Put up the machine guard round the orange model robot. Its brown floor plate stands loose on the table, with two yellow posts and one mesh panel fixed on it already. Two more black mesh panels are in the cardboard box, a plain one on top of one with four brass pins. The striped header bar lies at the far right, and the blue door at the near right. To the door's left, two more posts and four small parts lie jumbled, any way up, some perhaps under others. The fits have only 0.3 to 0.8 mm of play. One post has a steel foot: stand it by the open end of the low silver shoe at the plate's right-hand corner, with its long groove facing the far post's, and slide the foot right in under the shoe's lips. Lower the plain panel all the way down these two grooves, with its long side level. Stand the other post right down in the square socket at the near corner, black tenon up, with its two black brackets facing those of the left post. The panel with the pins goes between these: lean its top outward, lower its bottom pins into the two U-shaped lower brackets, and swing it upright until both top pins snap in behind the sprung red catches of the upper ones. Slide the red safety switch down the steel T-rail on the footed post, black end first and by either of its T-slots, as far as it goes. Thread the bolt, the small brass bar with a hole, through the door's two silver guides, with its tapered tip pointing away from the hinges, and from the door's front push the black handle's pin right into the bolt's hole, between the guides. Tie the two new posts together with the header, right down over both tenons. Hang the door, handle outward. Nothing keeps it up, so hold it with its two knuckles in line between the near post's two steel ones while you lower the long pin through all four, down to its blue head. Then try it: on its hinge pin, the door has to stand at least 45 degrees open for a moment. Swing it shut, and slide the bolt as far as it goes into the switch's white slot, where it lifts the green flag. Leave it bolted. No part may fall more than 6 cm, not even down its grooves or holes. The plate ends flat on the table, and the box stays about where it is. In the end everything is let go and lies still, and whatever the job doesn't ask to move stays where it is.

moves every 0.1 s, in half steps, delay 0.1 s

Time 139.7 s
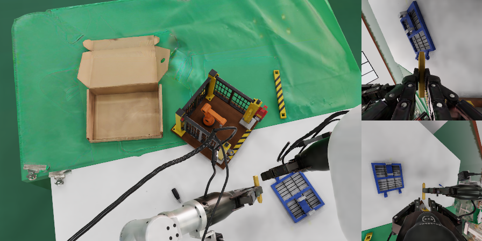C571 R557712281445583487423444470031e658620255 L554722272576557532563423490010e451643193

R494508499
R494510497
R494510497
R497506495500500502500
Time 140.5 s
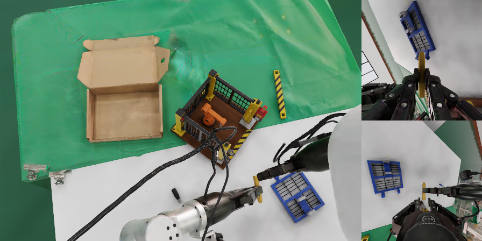C571 R555715281445582488423444470031e657622255 L554722272576557532563423490010e451643193

R494508497
R494510497
R494510497498498500500
R496508497
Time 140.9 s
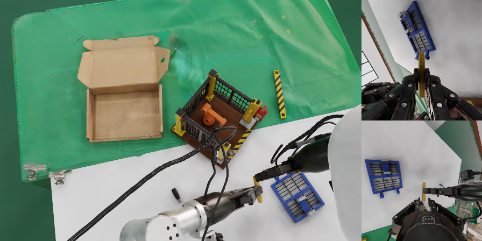C571 R554716280445582487423444470031e656623256 L554722272576557532563423490010e451643193

R496506497
R494506497
R494510497
R494508497
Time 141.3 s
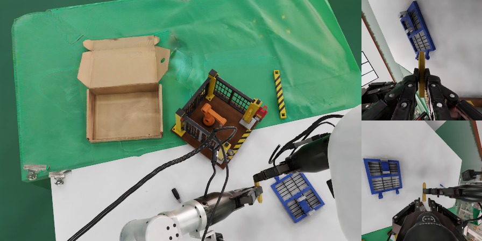C571 R553718280445582487423444469031e655624256 L554722272576557532563423490010e451643193

R497508495
R495508495
R495510495
R495508495
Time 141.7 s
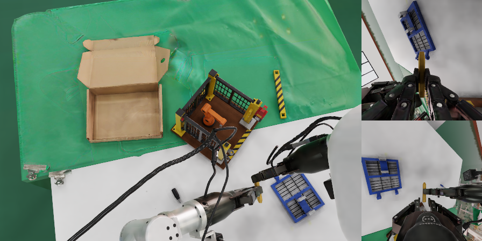C571 R552719280445582487423444469031e654625256 L554722272576557532563423490010e451643193

R496506497
R498504498500500500483
R500502498500500500483
R501500496500500500488
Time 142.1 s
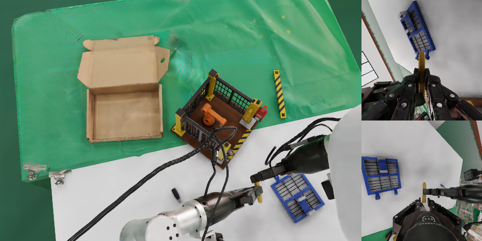C571 R552720280445582487423444469017e654626256 L554722272576557532563423490010e451643193

hold
hold
hold
hold
R500500498500500500485
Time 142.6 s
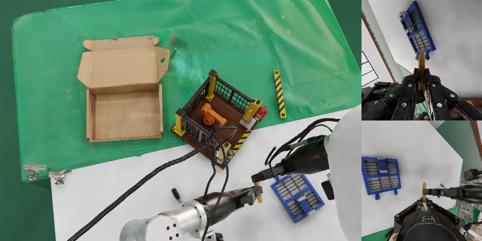C571 R551720280445582487423444469014e654626256 L554722272576557532563423490010e451643193

R500500498500500500485
R500500498500500500486
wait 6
L500500502500500500514
L500500502500500500510
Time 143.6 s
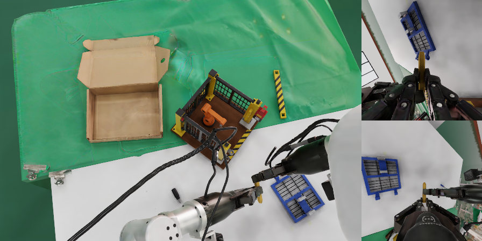C571 R552720280445582487423444469014e654626256 L554722272576557532563423490011e451643193

L500500502500500500508
R499500504
R499500504
R499500504
R499500504
L493492495
L485486492
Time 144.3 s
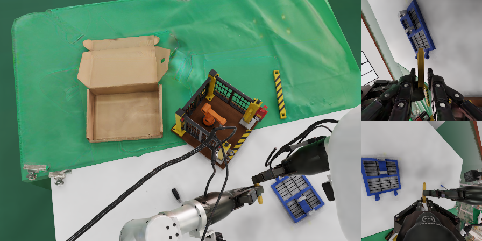C571 R552720279445582487423444469014e654626256 L554721273576557532562422491019e450642193

L470480485
L460472480
R508498503499498496490 L464478483
R518498505499496490490 L473484488
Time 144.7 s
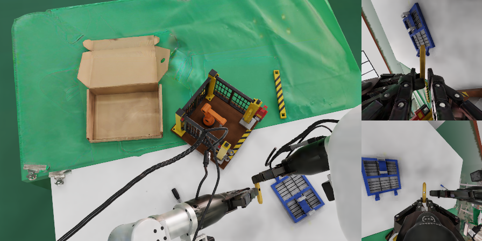C571 R552720280446583486423444469014e653625258 L547716270576557532562422490019e447637191

R531500507499492478490 L487492492
R540498506498490471490 L495498495
R541502510500488470490 L515508492502508500486
R545514511501488468490 L530516488504514503486
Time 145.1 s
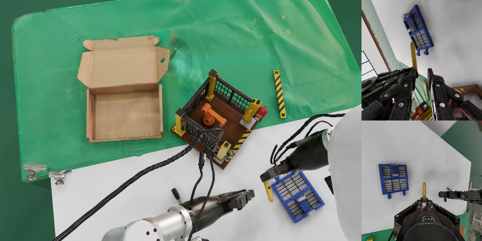C571 R561721281463592483415460465014e649625264 L546716269576557531562423489014e446636191

R539520508498490471490 L547526483504518503492
R535524507498492475490 L558530478504524503500
R532522505499492480490e463518519 L554528480504522503500
R532528505499492480490e461522517 L553528484506522501500
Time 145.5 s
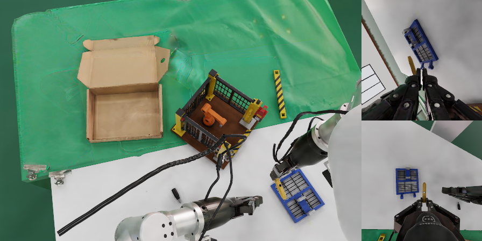C571 R569725283482597481412476460014e641626271 L557721265579558521562425477003e451643196

R530534502497494477490 L558532476506524501500
R530534500497494479490 L552530479504520503500
R532538503497492479490 L554528480504522501500
R538546506498492475490 L558532478504524501500
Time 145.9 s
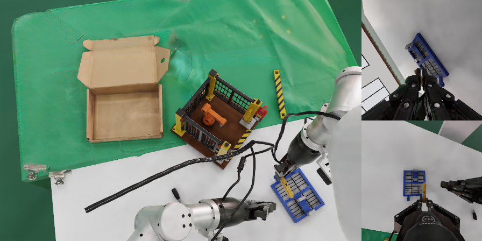C571 R575733284498598479411488456014e632629275 L568728260581558510557426464003e458649203

R532544503497494477490 L553530482504522501500
R524532502498494486490 L547526483504520501500
R518520501499496490490e477522493 L541526484504518501500
R514514502499498492490e481522489 L535522485504514499500
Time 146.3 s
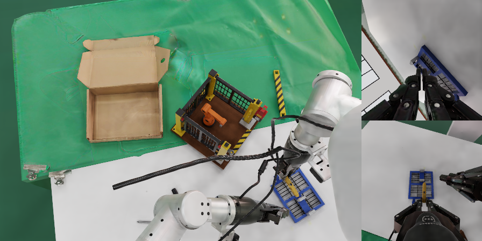C571 R580739285509597478412498453014e625632277 L577733257581558501552427455003e465654209

R503512492 L526518488502512498500
R507510497499500496490 L522514489500510500500
R507508497 L515508496
R503504496 L511506496502504500500
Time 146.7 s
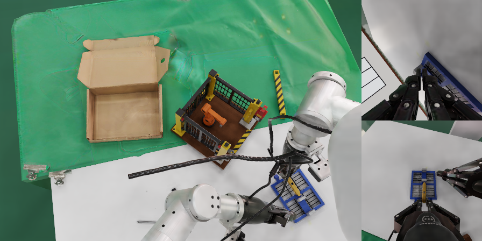C571 R581741285512597478412500452014e623634276 L582736255582558495548428450003e470656213

R505502497 L511508494502506500500
L511508496
L509506495500504500500
L507506495502504500500
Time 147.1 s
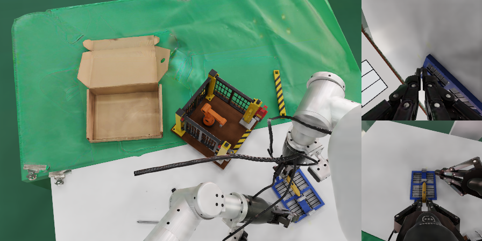C571 R581741285513597478412500452014e623634276 L584737254581558493547428448003e472657215

L509506495502506500500
L509506495
L507504497
Re497508493
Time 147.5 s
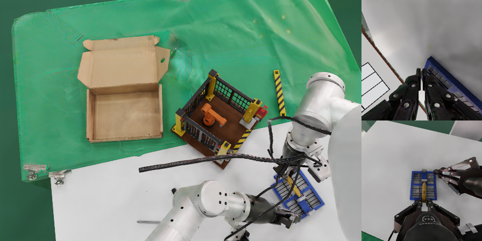C571 R581741285513597478412500452014e622635276 L586738253581558492545429447003e474658216

Re497508493
R494500499
hold
hold
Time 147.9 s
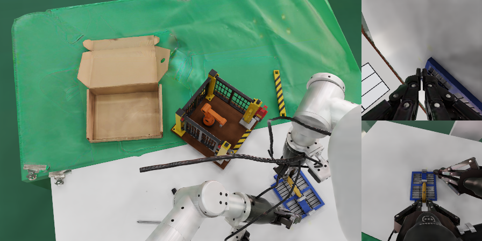C571 R581742284513597477412501452014e622635275 L586738253581558492545429446003e474658216

hold
hold
hold
hold
hold
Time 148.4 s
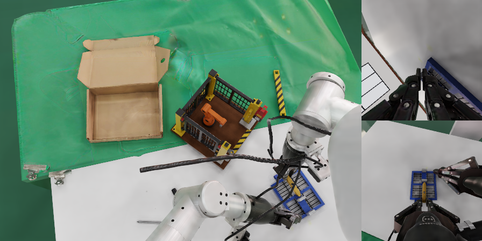C571 R581741285513597478412501452014e622636275 L586738253581558492545429446003e474658216

L500502500
R500500500500498500490 L500506502
L500510502
L500510502
L497508504
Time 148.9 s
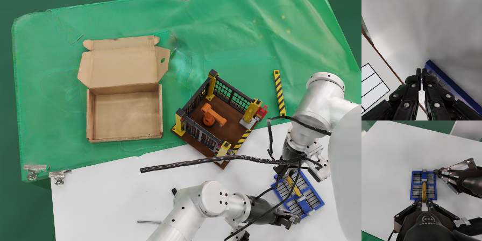C571 R581741285513597478413500452014e622636275 L586740253581558491545429446003e475658216

L497508504
L497510504
L499506504
L498506502
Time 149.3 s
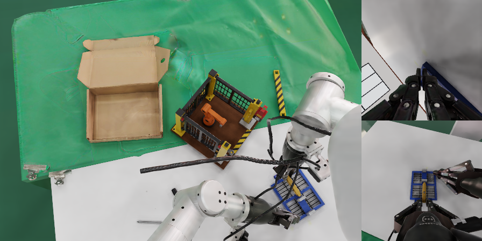C571 R581742285513597478413500452014e622636275 L586741253581557491545428446002e475658217

L496506501
L496506501
L496504501
L494504501
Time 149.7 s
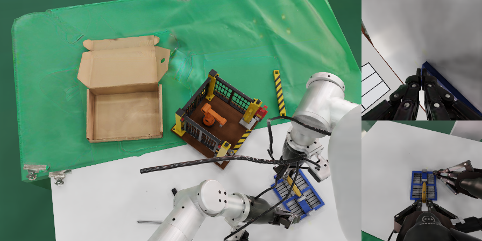C571 R581742285513597478413501451014e622636275 L587741253582557491545428446002e476658217

L494504501
L494504501
L494504501
L496504501
L496504501
R501500496502498500507 L496504501
R503500494 L496506501
R508502489 L496506501
R510502489 L496504501
R510502487 L496504499
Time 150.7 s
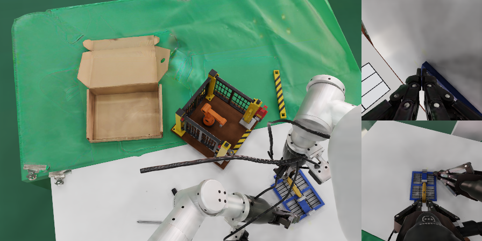C571 R581741283513597479413501450014e624636274 L587741253582557491545428446001e476658217

R510502485 L496504499
R513502482 L496504501
R515502480 L496504501
R516502474 L496504499
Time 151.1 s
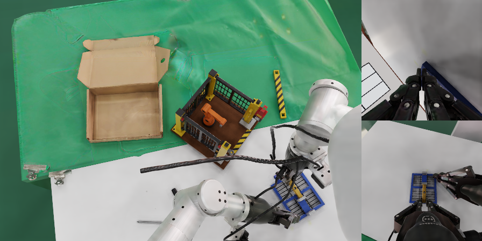C571 R583741281513597479413501450014e626636273 L587741253582557491545428446001e476658217

R516500474 L496504499
R516500472 L496504501
R516502474 L496504501
R513502482 L496504499
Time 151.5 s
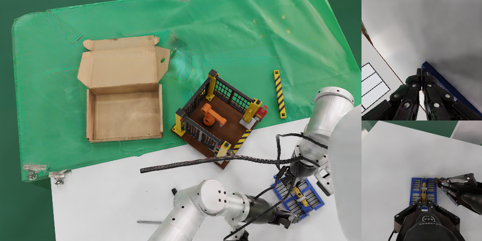C571 R586741276513597479413501450014e629636271 L586741253582557491545428446001e476658217

R510502485 L496504499
R508502487 L496504501
R508502487 L496504501
R508502489 L496504499
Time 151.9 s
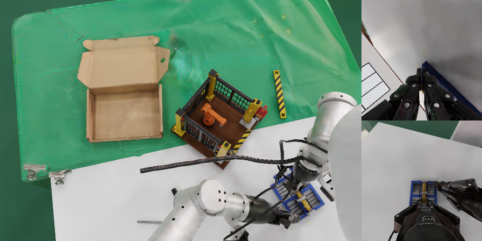C571 R587741274513597479413501450014e631636269 L586741253582557491545428446001e476658217

R508502489 L496504499
R508502489 L496504501
R508502489 L496504501
R508502489 L496504499
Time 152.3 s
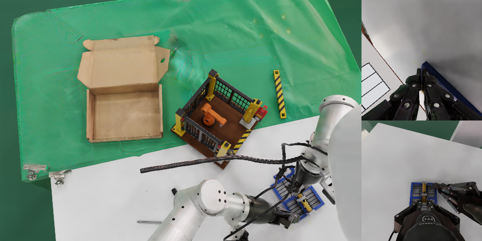C571 R588741272513597479413501450014e633636268 L586741253582557491545428446001e476658217

R505502493 L496504499
R505502495 L496504501
R503500496 L496504501
R503500496 L496504499
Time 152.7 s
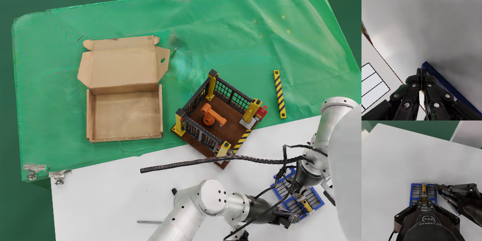C571 R589741271513597479413501450014e634636268 L586741253582557491545428446001e475658217

R503502496 L496504499
R503502496 L496504501
L496504501
L496504499
R502500498500502500514 L496494499
R502500498500502500507 L496482501
R497488504 L496464501496496499500
R495476507 L498450502492494497500
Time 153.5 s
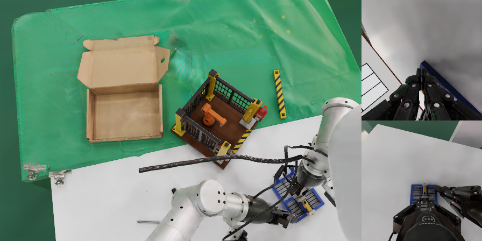C571 R589741270513597478413501451022e634636268 L585739254581558492547428448002e473657216

R494460515 L483458504484490498535
R495450518 L473470508476482498535
R503456523499506508500 L466476513472478500524
R513468524496512516500 L464478511470478500507
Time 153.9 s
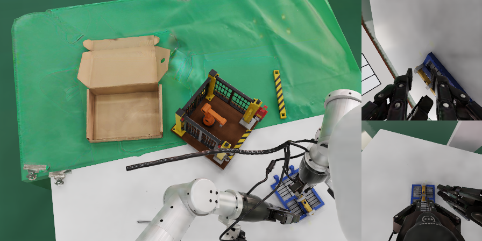C571 R588734272512597477413499451022e636633269 L580733255582557492551422463032e469656215

R530484529491520519500 L464478511470478500500
R538494528489526523500e566452479 L464478513470478500500
R548500529489530523500e562452477 L464478513472480500500
R552500532489528523500 L461478515472480500500
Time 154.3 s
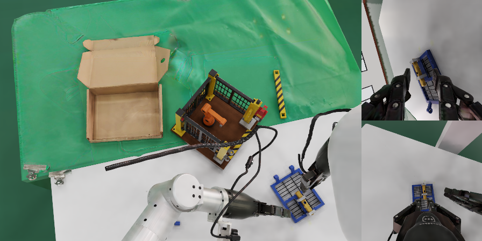C571 R592730275492595469409481464022e646626266 L572730257582556493556417491036e463653214

R548500531486528524500 L463478515470478500500
R549502527487528522500 L463478515469478502500
R549502527487530520500 L464478513471478502500
R547502521487530522500 L464478513472478500500
